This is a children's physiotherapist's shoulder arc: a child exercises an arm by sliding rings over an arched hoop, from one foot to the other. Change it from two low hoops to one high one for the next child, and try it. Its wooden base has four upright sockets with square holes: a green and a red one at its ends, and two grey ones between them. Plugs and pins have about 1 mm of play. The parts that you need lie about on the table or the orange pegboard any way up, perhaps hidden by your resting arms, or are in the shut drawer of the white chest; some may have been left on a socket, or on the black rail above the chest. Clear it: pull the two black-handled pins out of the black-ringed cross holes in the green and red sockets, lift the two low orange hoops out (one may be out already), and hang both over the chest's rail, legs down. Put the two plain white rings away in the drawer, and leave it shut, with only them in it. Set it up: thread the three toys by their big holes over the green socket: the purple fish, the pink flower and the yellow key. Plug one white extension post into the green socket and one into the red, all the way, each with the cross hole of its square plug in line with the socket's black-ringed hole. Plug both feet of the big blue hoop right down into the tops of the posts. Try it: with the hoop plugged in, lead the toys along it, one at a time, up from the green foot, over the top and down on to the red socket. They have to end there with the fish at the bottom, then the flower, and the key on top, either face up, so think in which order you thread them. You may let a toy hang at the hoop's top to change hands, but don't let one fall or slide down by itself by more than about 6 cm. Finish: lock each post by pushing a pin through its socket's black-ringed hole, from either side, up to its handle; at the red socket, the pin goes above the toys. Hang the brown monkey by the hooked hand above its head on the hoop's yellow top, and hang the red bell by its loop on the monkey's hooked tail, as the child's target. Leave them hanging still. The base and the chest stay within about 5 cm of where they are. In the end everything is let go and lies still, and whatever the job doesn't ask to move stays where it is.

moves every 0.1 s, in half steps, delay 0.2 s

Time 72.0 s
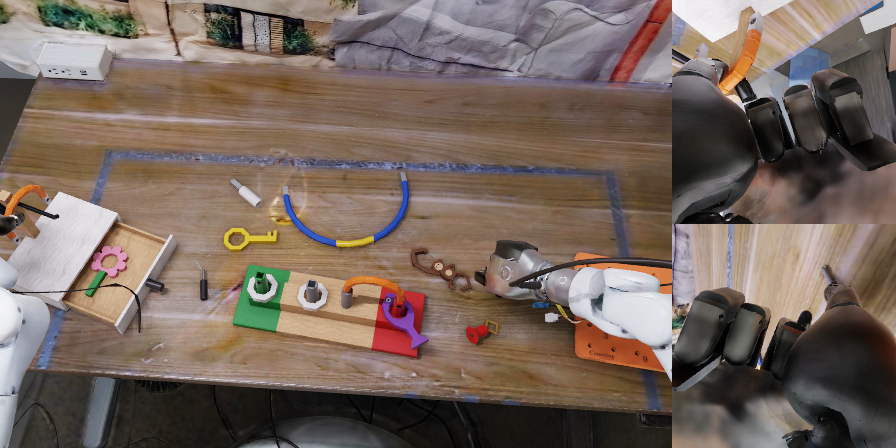C558 R577760385524587544588500453026e611687269 L365732403520587545407501538010e390709272

L500498502500500500514
hold
hold
hold
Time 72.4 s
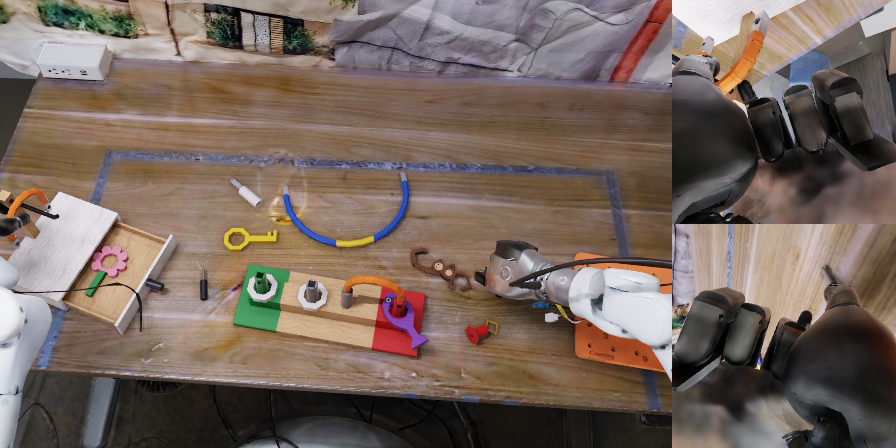C558 R577760385524587544588500453026e611687269 L365732403520587545407501538025e391710273

hold
hold
hold
hold
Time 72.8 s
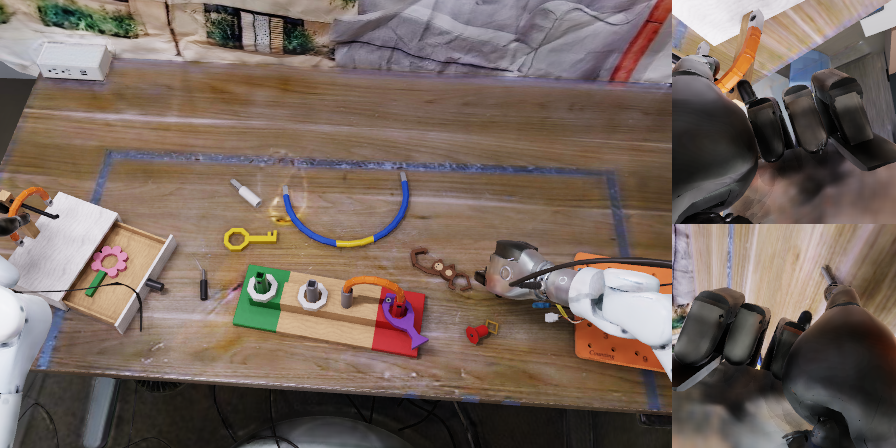C558 R577760385524587544588500453026e611687269 L365732403520587545407501538025e391710273

hold
hold
hold
hold
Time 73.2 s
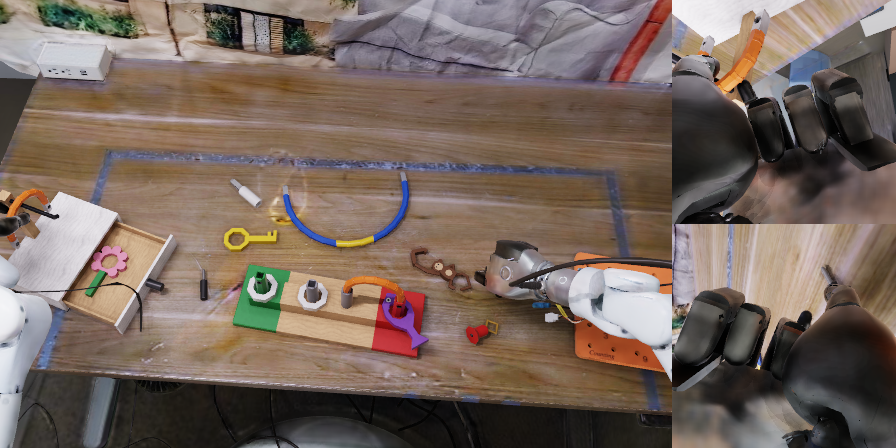C558 R577760385524587544588500453026e611687269 L365732403520587545407501538025e391710273

hold
hold
hold
hold
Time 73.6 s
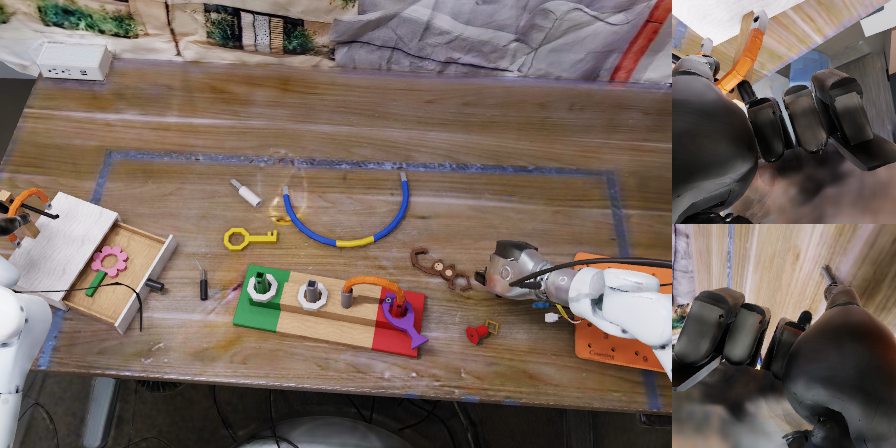C558 R577760385524587544588500453026e611687269 L365732403520587545407501538025e391710273

hold
hold
hold
hold
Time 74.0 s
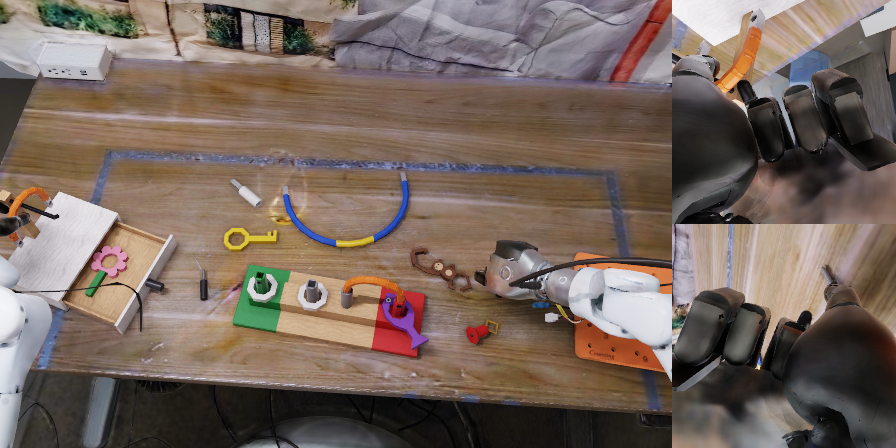C558 R577760385524587544588500453026e611687269 L365732403520587545407501538025e391710273

hold
hold
hold
hold
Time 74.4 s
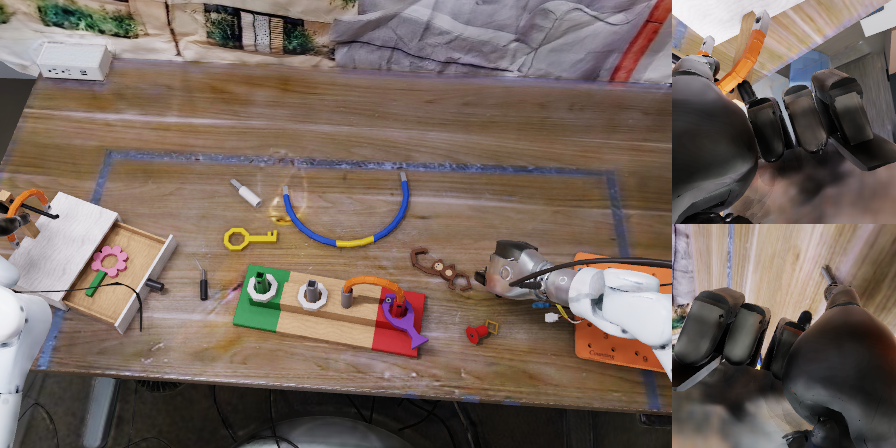C558 R577760385524587544588500453026e611687269 L365732403520587545407501538025e391710273

hold
hold
hold
hold
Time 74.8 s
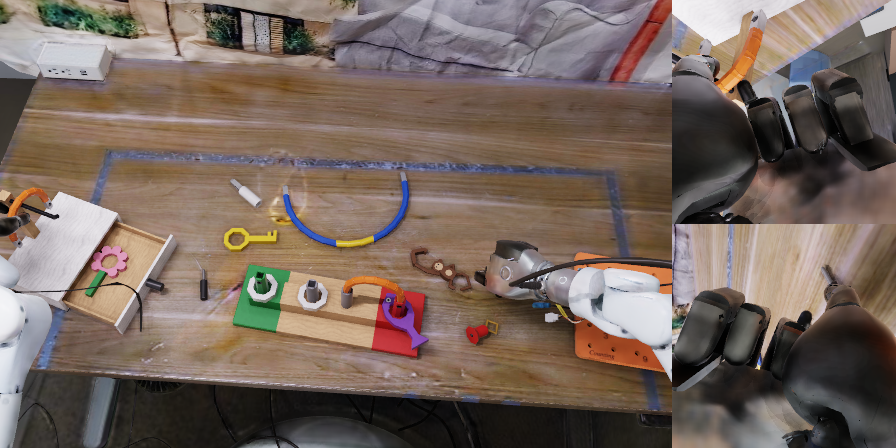C558 R577760385524587544588500453026e611687269 L365732403520587545407501538025e391710273

hold
hold
hold
hold
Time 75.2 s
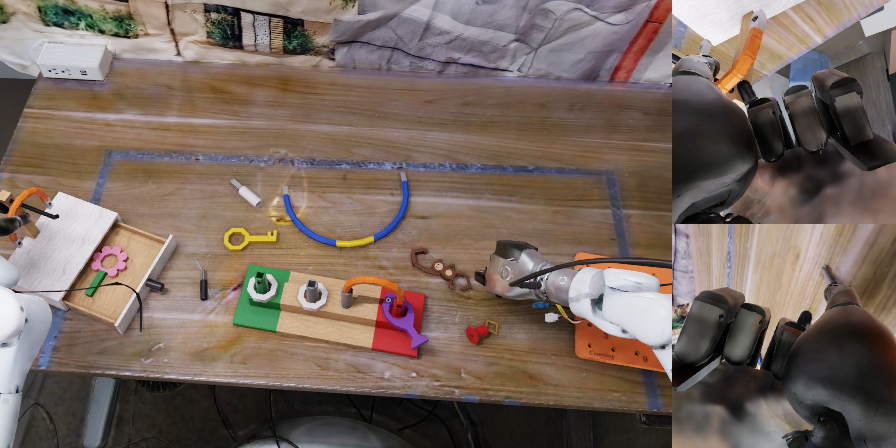C558 R577760385524587544588500453026e611687269 L365732403520587545407501538025e391710273

hold
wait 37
L498480494
L495460490
L509442487502504500500
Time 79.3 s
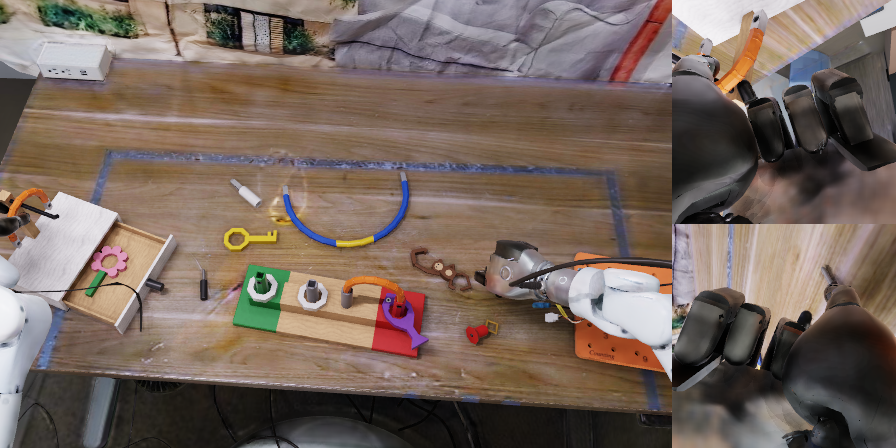C558 R577760385524587544588500453026e611687269 L365732403520587544408502538025e390709272

L527438482504510498500
L551456482505516494500e502504476
L563472483505518494500e514514473
L571486484503520492500
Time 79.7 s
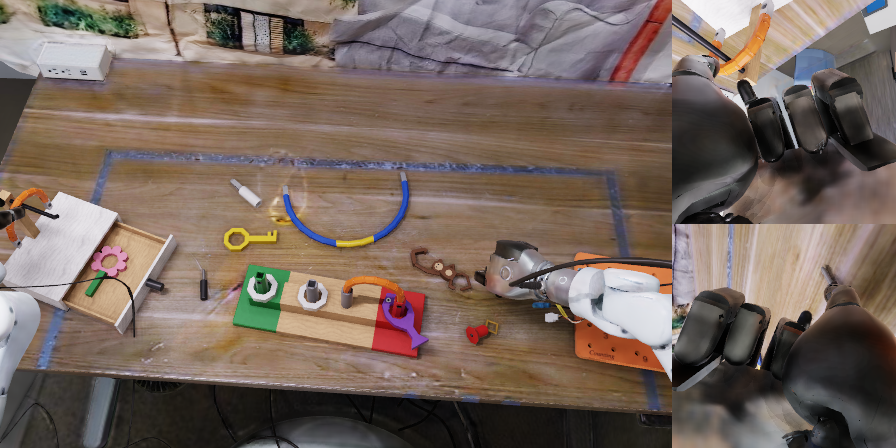C558 R577760385524587544588500453026e611687269 L370721400524586545410503543025e388707270

L571488484505520494500
L571488484505520494500
L573492484505520492500
L547492490504512496500
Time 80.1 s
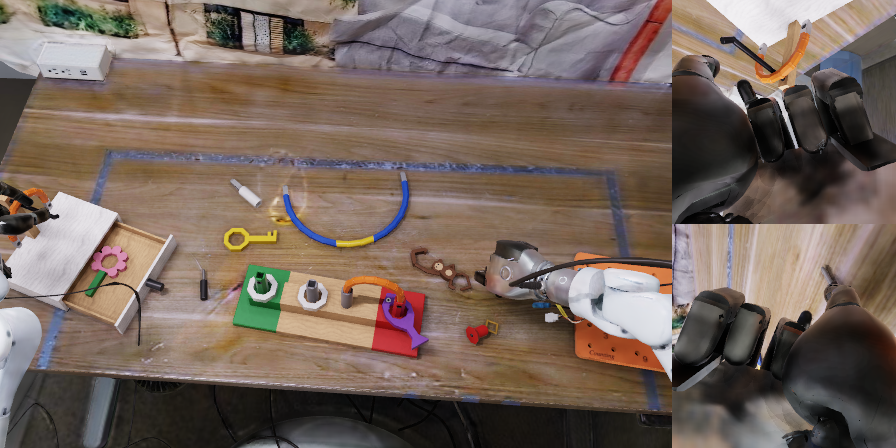C558 R577760385524587544588500453026e611687269 L384719397535583543417506556025e390710266

L547496488504512496500
L561498487504518494500
L575500484503522492500
L545498490504514496500
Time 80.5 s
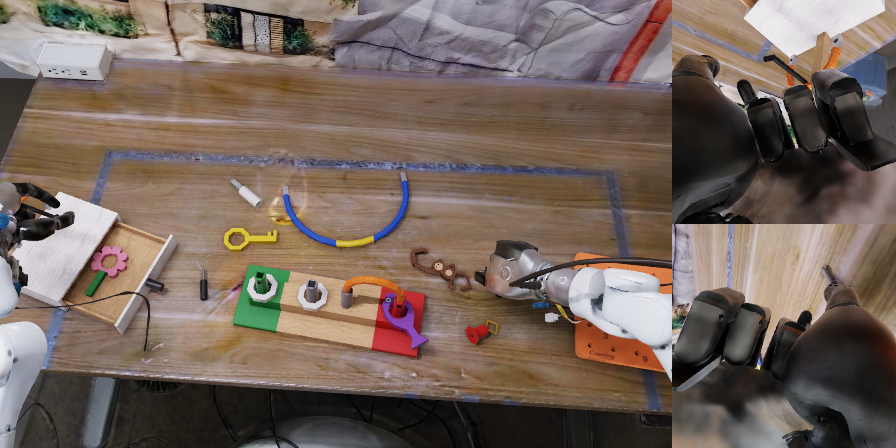C558 R577760385524587544588500453026e611687269 L396718395544580540424508565025e392712262

L547498490504512496500
L559500487505516494500
L575502484505522492500
L549502488504514496500
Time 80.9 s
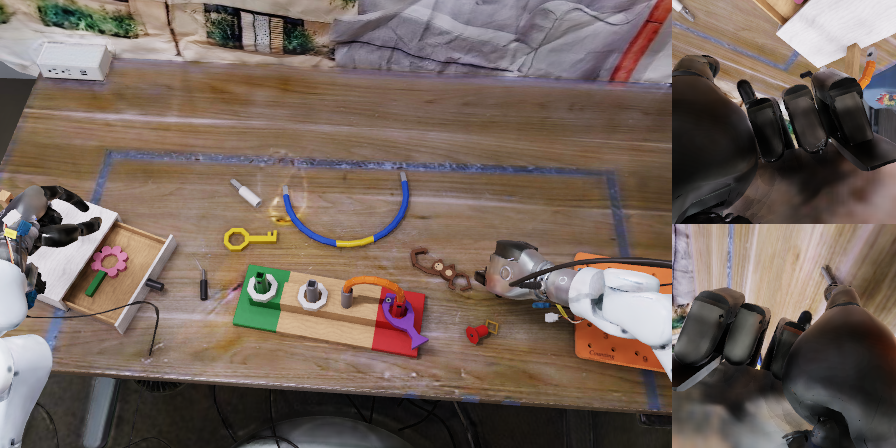C558 R577760385524587544588500453026e611687269 L407718393551577538432509573025e395713258

L545500490504512496505
L561500487504516494505
L577504484503522492500
L551502490504514496500
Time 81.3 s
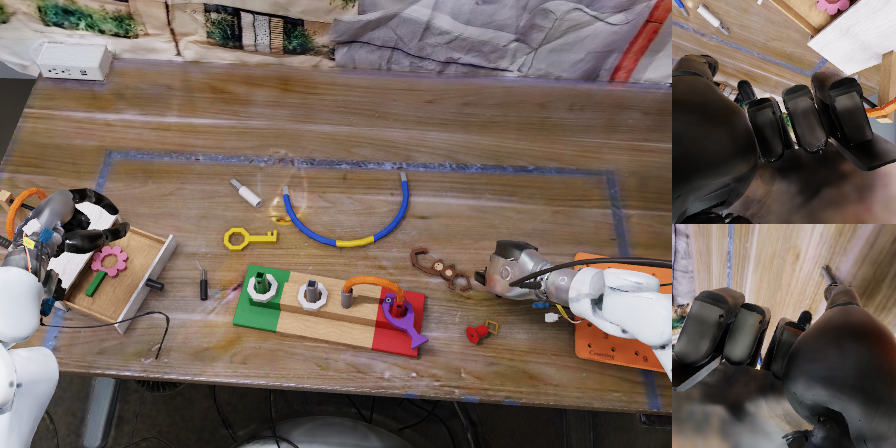C558 R577760385524587544588500453026e611687269 L419718391558574533441510580028e398714255

L549504490504514496500
L561504487504516494500
L575506484503520492500
L551506488504514494500e499498492
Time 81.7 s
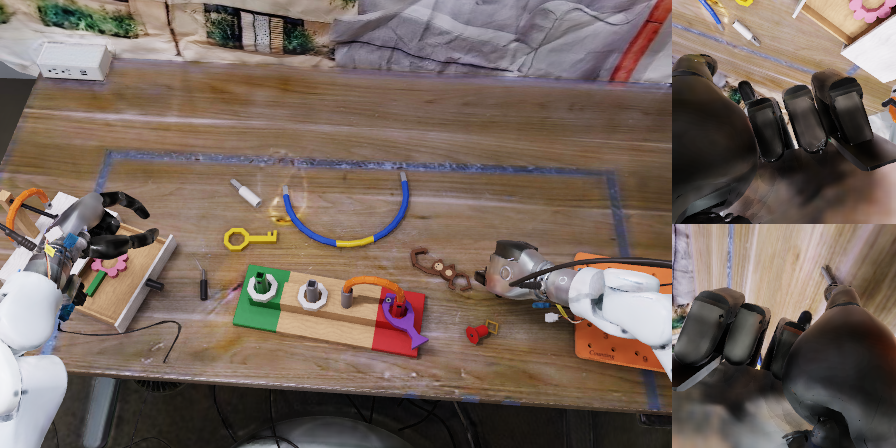C558 R577760385524587544588500453026e611687269 L431719389565571528452510587029e399715253

L549508490504514496500e497498492
L559512487504516496500
L575512484503520492500
L551510488502514494500
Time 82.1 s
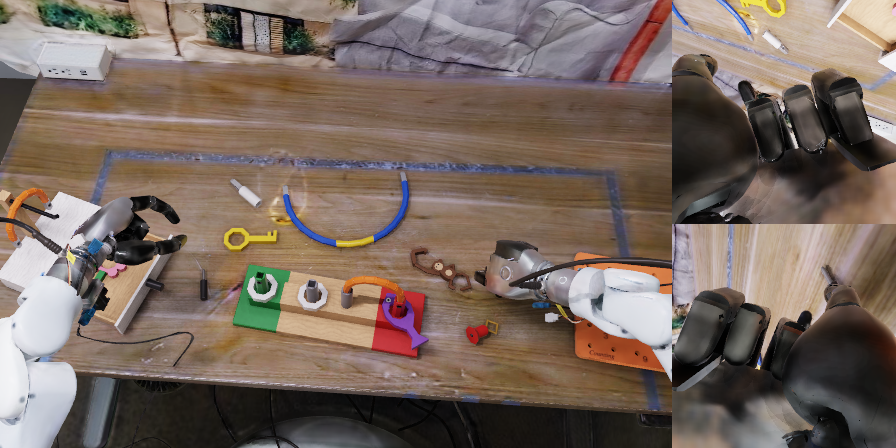C558 R577760385524587544588500453026e611687269 L442719386570567523462509592029e400716252

L549508490502514496500
L563508489504518494500
L577508486505522492500
L550506492504514494500
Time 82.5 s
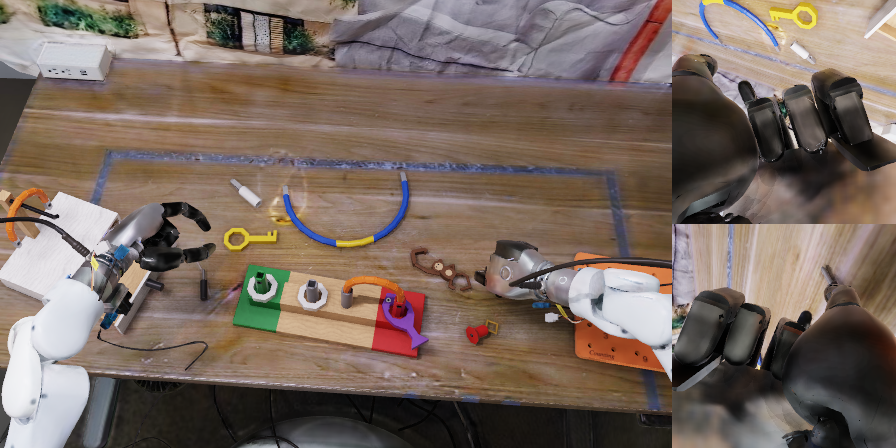C558 R577760385524587544588500453026e611687269 L454721384575564515473509596029e402716252

L550506492504514494500
L561508489504516494500
L575510486503520492500
L553506490504514494500
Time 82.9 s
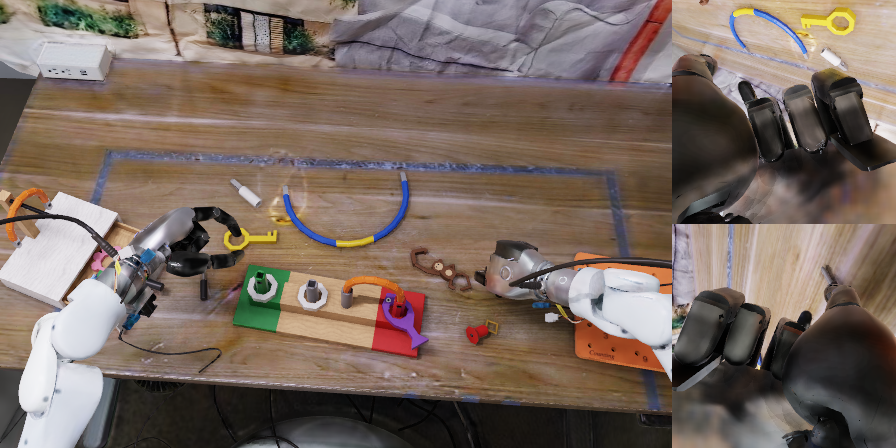C558 R577760385524587544588500453026e611687269 L465723382579561508485507599029e403717254

L552508492504514496500
L561512489504516494500e500502520
L575516486503520492500
L551514490504514496500
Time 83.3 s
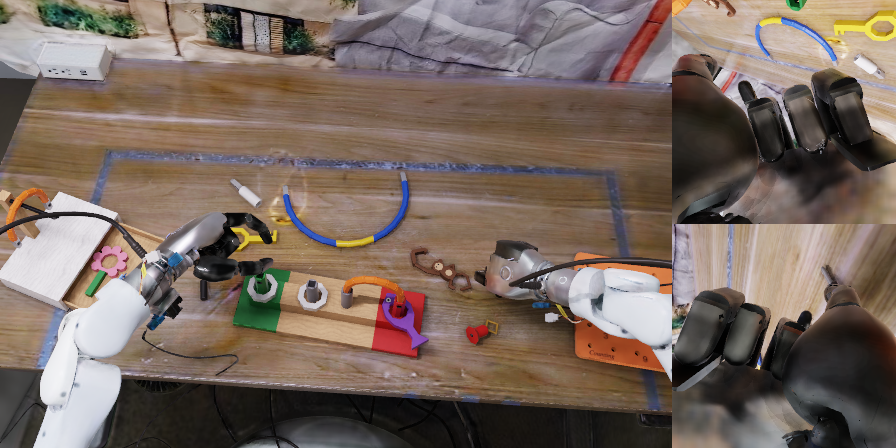C558 R577760385524587544588500453026e611687269 L477725380582557501496505600029e404718256

L551514490504514494500
L555514490504516494500
L557514489502516494500
L548510492502512494500
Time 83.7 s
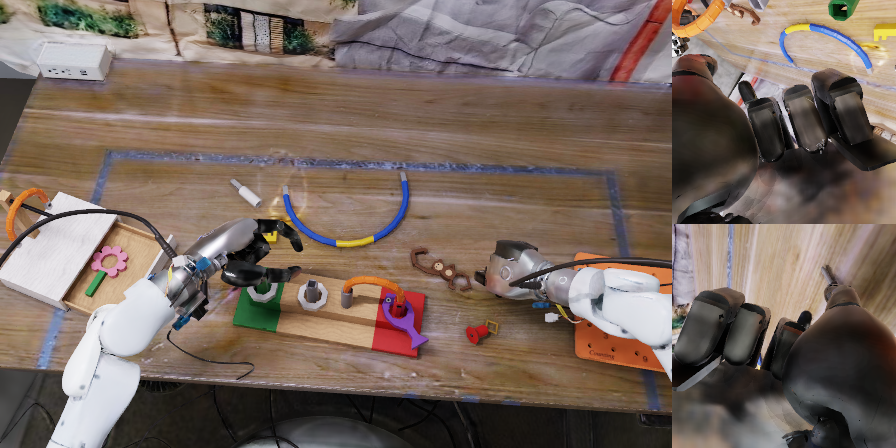C558 R577760385524587544588500453026e611687269 L488728377584554492507503600029e405719260

L530506496502508496500
L526506496502508498500
L524504496502506498500
L524502496502506496500
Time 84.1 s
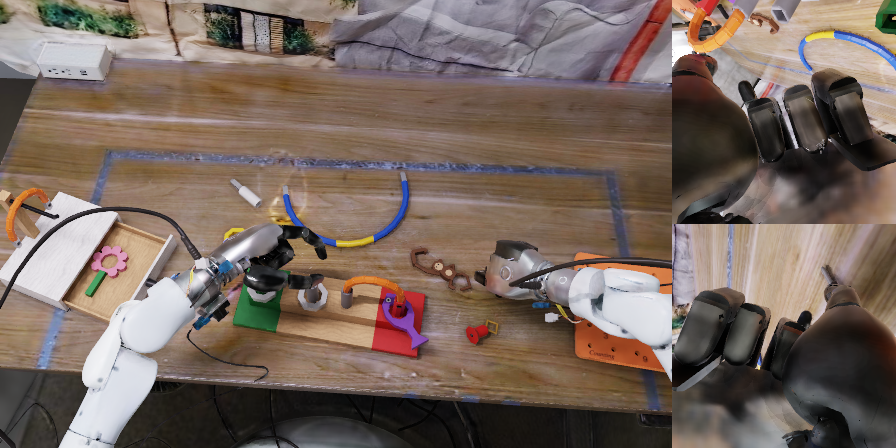C558 R577760385524587544588500453026e611687269 L495730376584552487514502599029e407719264

L520502496502506496500
L516502499
L516502499502504498500
L516500497
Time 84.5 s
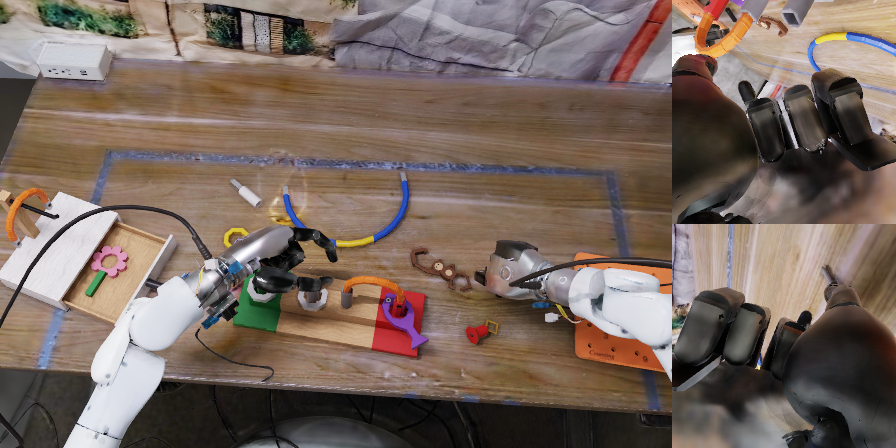C558 R577760385524587544588500453026e611687269 L498731375585551485517501598029e408720266

L516500499502504498500
L510500499
L504498500
hold
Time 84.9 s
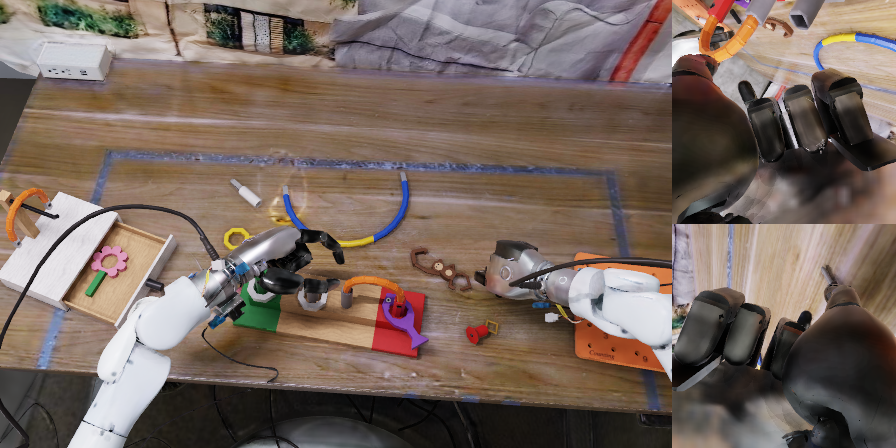C558 R577760385524587544588500453026e611687269 L501732375585550483520500598029e409720267

L502496500
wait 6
L512506499
L526514496
L532518493
L526516494
